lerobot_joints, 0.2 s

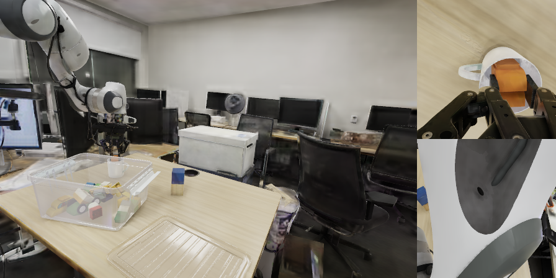R joints 15 38 12 -96 -9 133 -8, 607 287 89, -2 -1 -100, -64 77 1, 33. Camera 123 -577 433, 80 56 -24, 59 -81 7
{"j1.pos": 14.8, "j2.pos": 38.2, "j3.pos": 12.0, "j4.pos": -96.1, "j5.pos": -9.2, "j6.pos": 132.5, "j7.pos": -7.7, "grip.pos": 38}

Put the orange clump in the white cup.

{"j1.pos": 15.2, "j2.pos": 39.4, "j3.pos": 11.6, "j4.pos": -97.3, "j5.pos": -9.7, "j6.pos": 136.0, "j7.pos": -7.1, "grip.pos": 0}
